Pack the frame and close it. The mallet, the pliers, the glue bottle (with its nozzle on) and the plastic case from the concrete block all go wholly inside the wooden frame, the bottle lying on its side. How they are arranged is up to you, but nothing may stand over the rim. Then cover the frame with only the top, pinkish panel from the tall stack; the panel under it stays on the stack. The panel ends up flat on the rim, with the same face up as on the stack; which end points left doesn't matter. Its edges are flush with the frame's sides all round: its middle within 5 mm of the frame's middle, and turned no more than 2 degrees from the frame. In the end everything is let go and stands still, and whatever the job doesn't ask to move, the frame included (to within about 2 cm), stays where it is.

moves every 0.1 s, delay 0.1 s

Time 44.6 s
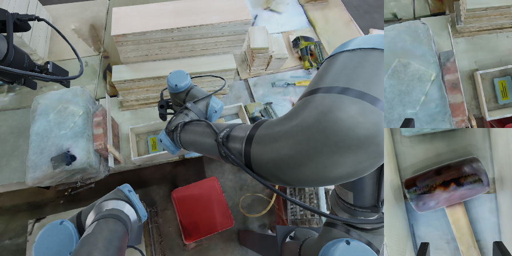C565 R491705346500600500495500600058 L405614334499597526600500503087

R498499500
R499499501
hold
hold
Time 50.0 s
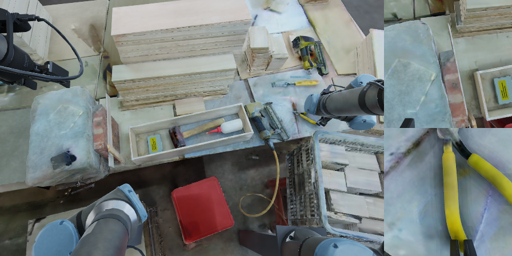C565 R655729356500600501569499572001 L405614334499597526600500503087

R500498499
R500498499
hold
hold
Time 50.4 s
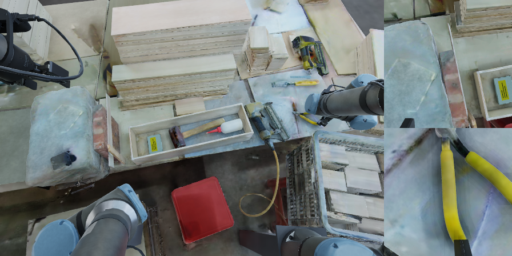C565 R655729356501600501569499572001 L405614334499597526600500503087

hold
R500494501
R500488501
R498486503500496500540
R496488504500492500540
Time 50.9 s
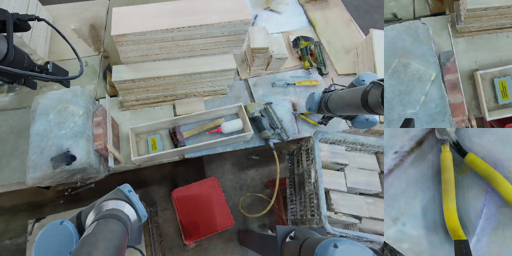C565 R655727356501600501569499572001 L405614334499597526600500503087

R493492507500489500540
R492493509500489500540
R491496511500490500533
R492496510500490500520
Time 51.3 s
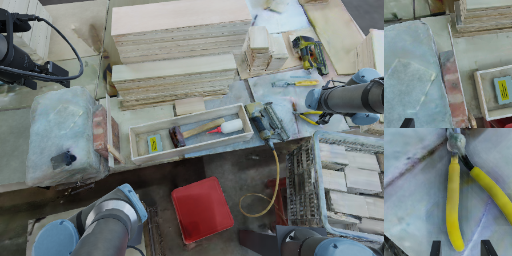C565 R653724358500600501559499580044 L405614334499597526600500503087

R495498507500493500508
R495499506499493500500
R495499507500494500500
R494500507500493500500
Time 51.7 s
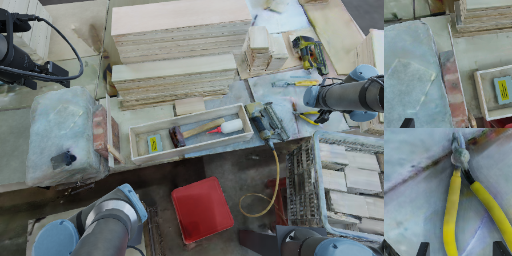C565 R650722362500600500550499586058 L405614334499597526600500503087

R494501505500494500500
R494501506499494500500
R494501505499494500500
R496501505499495500500
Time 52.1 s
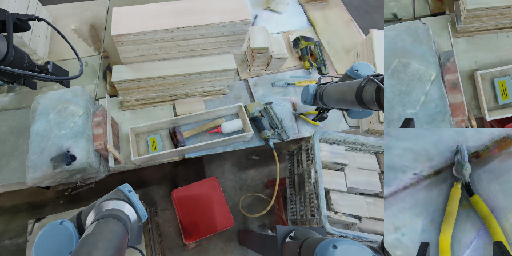C565 R649722364500600500544500590058 L405614334499597526600500503087

R496501503500495500500
R497501504500496500500
R496501503500496500500
R497501503500497500500
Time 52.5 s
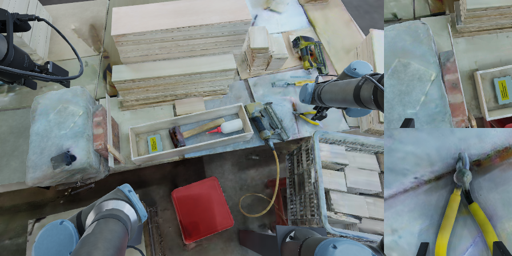C565 R648722365500600500539500592058 L405614334499597526600500503087

R497501502500497500500
R498501503500497500500
R498501503
R498501502499498500500
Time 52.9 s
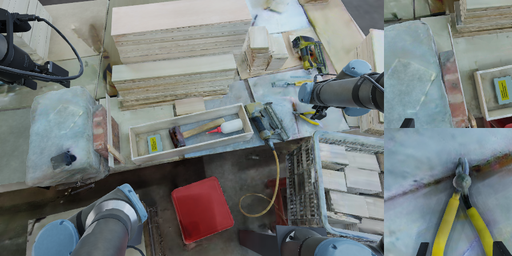C565 R647722367500600500536499593058 L405614334499597526600500503087

R498501501499498500500
R497501502
R497502502500498500500
R498502502500497500500
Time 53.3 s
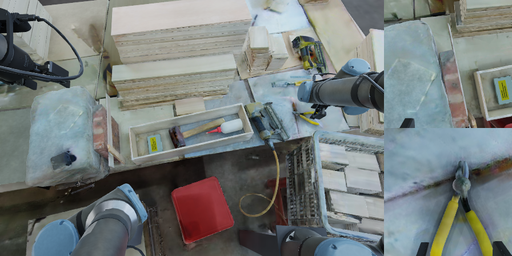C565 R646722367500600500534500594058 L405614334499597526600500503087

R498501501500497500500
R498501502
R498501502500498500500
R498501502
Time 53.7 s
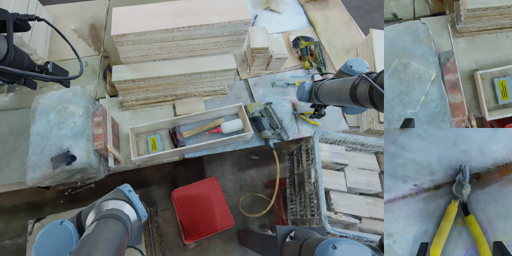C565 R645722368500600500531500595058 L405614334499597526600500503087

R498501501500497500500
R498501501
hold
hold
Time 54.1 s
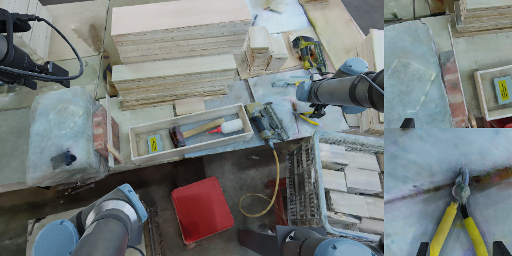C565 R645722368500600500529500596058 L405614334499597526600500503087

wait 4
R496505501
R492509502
R489512503
R492509502499501500500
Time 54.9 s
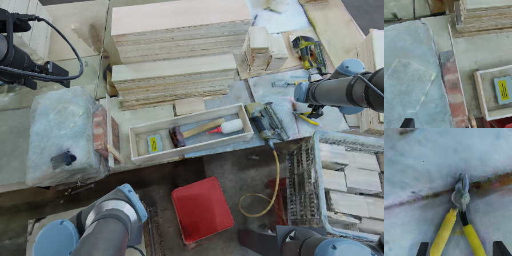C565 R643724369500600500528500596058 L405614334499597526600500503087

R495511501
R497512500
R497515500
R498512500
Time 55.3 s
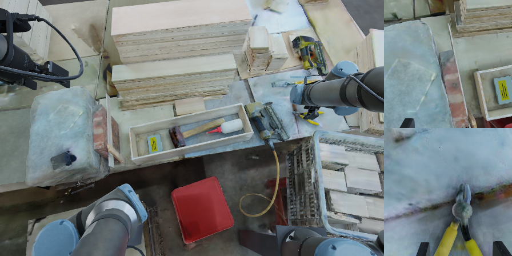C565 R641729370500600499529500596058 L405614334499597526600500503087

R499509500
R500505500
R500504500
R500505500
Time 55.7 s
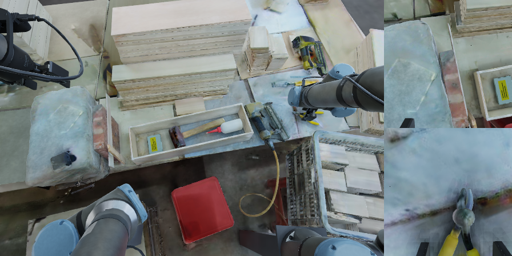C565 R641731370500600499529501596058 L405614334499597526600500503087

R500503500500500500460
R500502500500500500460
R500500500500500500460
R500500500500500500460
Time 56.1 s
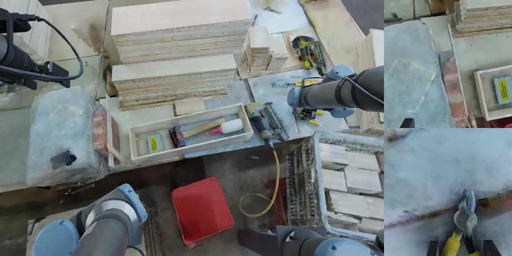C565 R641732370500600499529500596038 L405614334499597526600500503087

R500500500500500500462
R500500500500500500462
R500500500500500500462
hold
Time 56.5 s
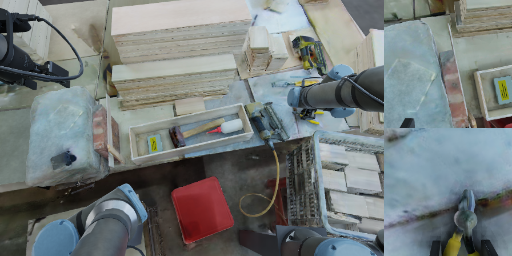C565 R641732370500600499529501596038 L405614334499597526600500503087

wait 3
R500494500
R500488500
R500482500
R500484500
R500484500500494500490
R500484500500488500490
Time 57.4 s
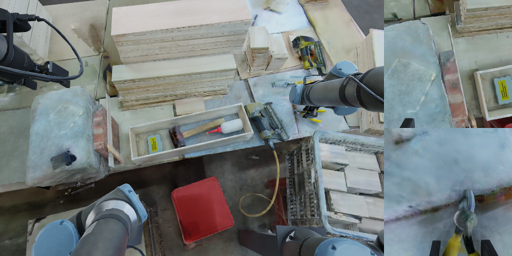C565 R641727370500600499528501596038 L405614334499597526600500503087

R500488500501489500490
R500494500501495500490
hold
hold
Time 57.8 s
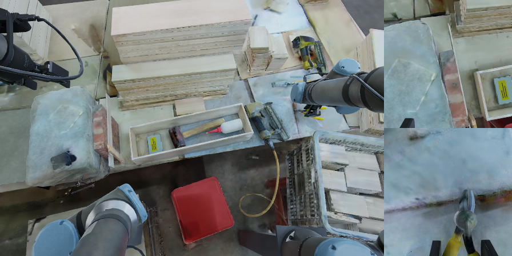C565 R641724370500600500519500598038 L405614334499597526600500503087

hold
hold
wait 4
R483491502500499500490
R439470504500496500490
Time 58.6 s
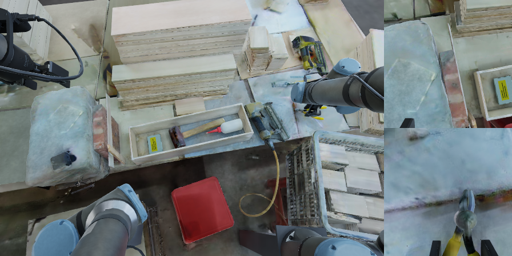C565 R640723370500600500518500598038 L405614334499597526600500503087

R388446501500493500490
R359434489500491500490
R407456489500495500490
R422464482500496501490
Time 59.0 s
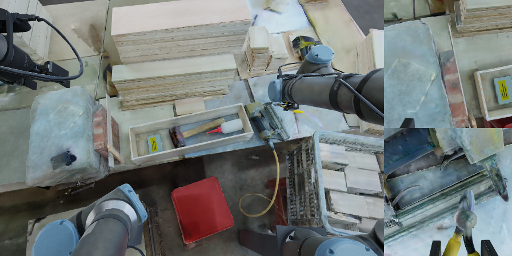C565 R603706369500600500510500599038 L405614334499597526600500503087

R447476484500497500490
R455480485500497500490
R490496496
hold
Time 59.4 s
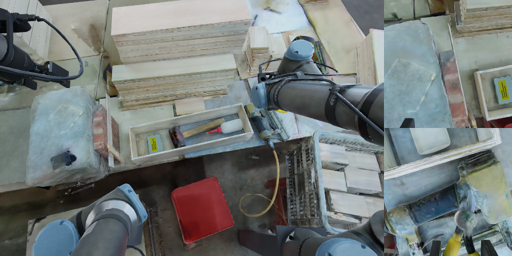C565 R585697364500600500507500600038 L405614334499597526600500503087

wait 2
R492501503
R467502509500498500490
R429504516500495500490
R391507517500493500490
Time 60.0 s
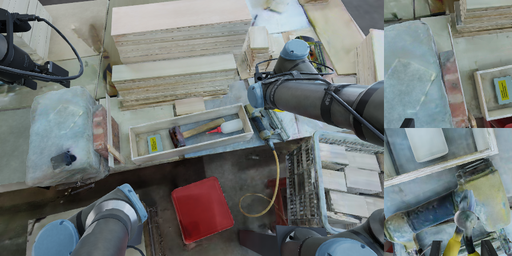C565 R578698366500600500506500600038 L405614334499597526600500503087

R360509510500492500490
R337511496500491500490
R390508492500494500490
R385509479500494500490
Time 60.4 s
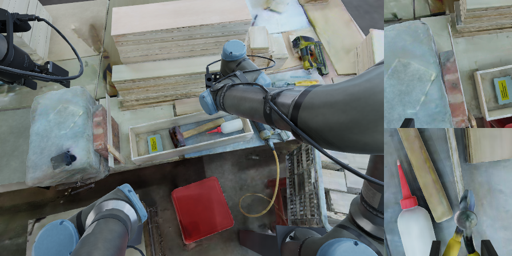C565 R529701370500600500495500600038 L405614334499597526600500503087

R371511463500493500490
R384509466500493500490
R395510456499494500490
R395510445499494500490
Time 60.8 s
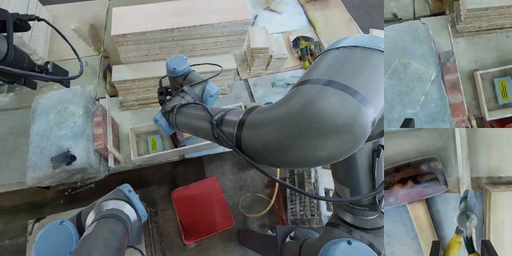C565 R488704359500600500488500599038 L405614334499597526600500503087

R405509450500494500490
R429508452500495500490
R441507456500496500490
R439507454500496500490
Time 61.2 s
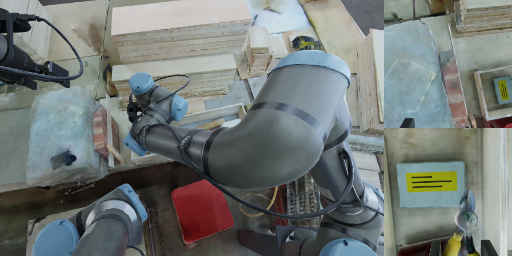C565 R458707343500600500481500598038 L405614334499597526600500503087

R474504479
R494502495
hold
hold
